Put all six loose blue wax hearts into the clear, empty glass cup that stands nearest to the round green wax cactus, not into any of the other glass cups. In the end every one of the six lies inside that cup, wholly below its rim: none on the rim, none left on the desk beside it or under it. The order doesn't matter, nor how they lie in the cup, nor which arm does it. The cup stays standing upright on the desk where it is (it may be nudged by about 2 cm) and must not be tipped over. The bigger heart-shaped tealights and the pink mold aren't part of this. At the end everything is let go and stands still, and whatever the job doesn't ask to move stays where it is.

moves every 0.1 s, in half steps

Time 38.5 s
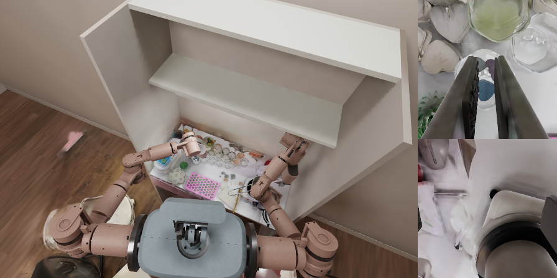C558 R603791372499600501490500400082e560747336 L487807415510597522591500458010e418725361

L503512501e499492503
L501504502500500500514
L500500500500500500514
L499490498500500500520
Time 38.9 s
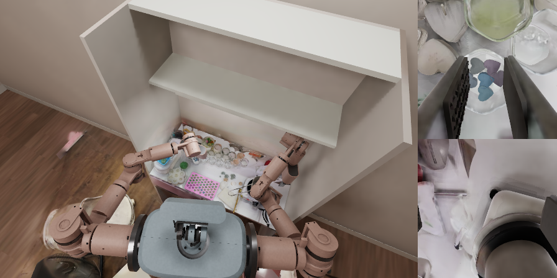C558 R603791372499600501490500400082e560747336 L487808415510597522591500458023e418724362

L497484495500500500514
L493468485500500500522
L488456477500500500518
L486448473502500499521
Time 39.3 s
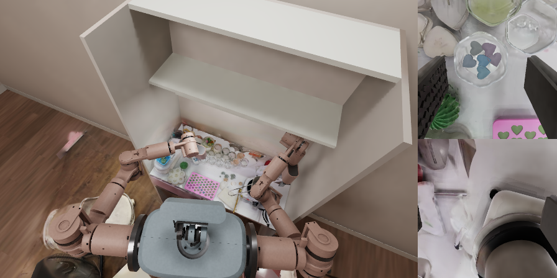C558 R603791372499600501490500400082e560747336 L486801410510597522591500458059e414721364

L483446473502500499515e463466516
L488456480500500500517e473468514
L490468487500500500513
L496484493500500500505
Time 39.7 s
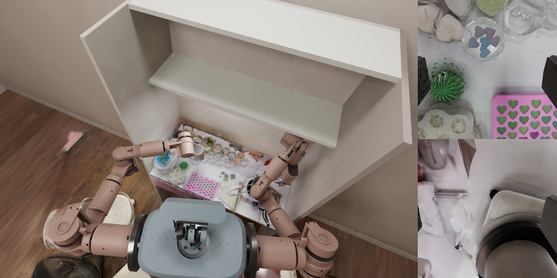C558 R603791372499600501490500400082e560747336 L483794407510597522591500459081e409717366

L499496498
hold
hold
hold
